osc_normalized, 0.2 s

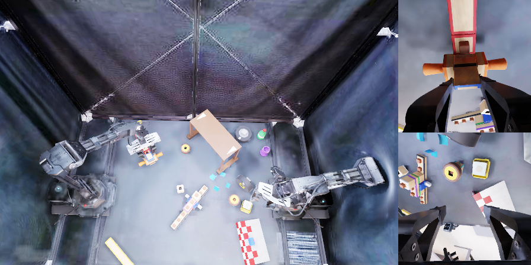R -50 -275 184, -11 41 -91, -34 -87 -35, 57. L 180 214 89, -23 -13 -97, 50 -87 0, 31. Camera -228 6 1245, 42 -3 -91, 1 -100 3

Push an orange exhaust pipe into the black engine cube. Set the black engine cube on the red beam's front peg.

[-0.003, -0.001, -0.001, 0.000, 0.000, 0.000, -0.90, 0.018, 0.009, -0.019, 0.000, 0.001, 0.013, 0.41]
